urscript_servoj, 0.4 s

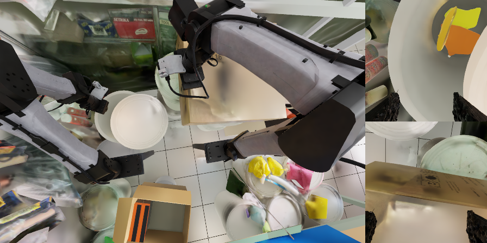R joints 25 95 74 -61 -5 -71, 286 -74 111, 7 13 -99, 99 10 9, 83. L joints 18 133 53 -5 -6 43, 299 343 -155, 5 10 -99, -42 -90 -11, 51. Camera 57 1 564, 15 -10 -98, -15 -99 7
servoj([0.4439, 1.6622, 1.2834, -1.0614, -0.0907, -1.2323]) # right
rq_move(31) # right
servoj([0.3159, 2.3199, 0.9178, -0.0857, -0.0996, 0.7555]) # left
rq_move(118) # left

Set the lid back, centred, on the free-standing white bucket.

servoj([0.6051, 1.9485, 1.3641, -0.8240, -0.1829, -1.2640]) # right
rq_move(2) # right
servoj([0.3527, 2.1303, 0.8385, -0.2367, 0.0052, 0.9967]) # left
rq_move(38) # left
